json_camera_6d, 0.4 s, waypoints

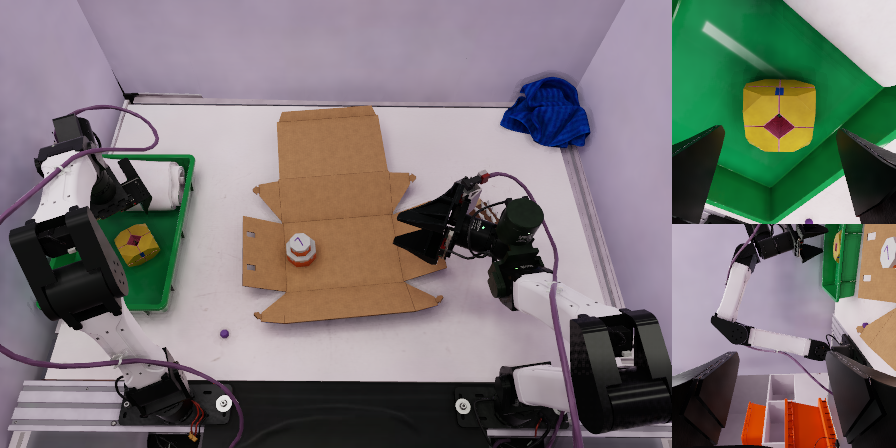R 118 4 843, -91 -34 22, 0 54 84, 72. L -442 -10 999, -19 26 95, 81 -50 30, 92. Camera 943, 0 -52 -85
{"right": {"position": [0.118, 0.004, 0.843], "rotation": [0.410, -0.766, 0.496, 0.001, 0.544, 0.839], "gripper": 0.072}, "left": {"position": [-0.442, -0.010, 0.999], "rotation": [-0.552, -0.826, 0.112, 0.811, -0.502, 0.300], "gripper": 0.092}}

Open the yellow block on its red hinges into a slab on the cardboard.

{"right": {"position": [0.118, 0.005, 0.843], "rotation": [0.408, -0.766, 0.497, 0.000, 0.544, 0.839], "gripper": 0.073}, "left": {"position": [-0.443, 0.025, 1.055], "rotation": [-0.544, -0.829, 0.127, 0.818, -0.491, 0.300], "gripper": 0.093}}
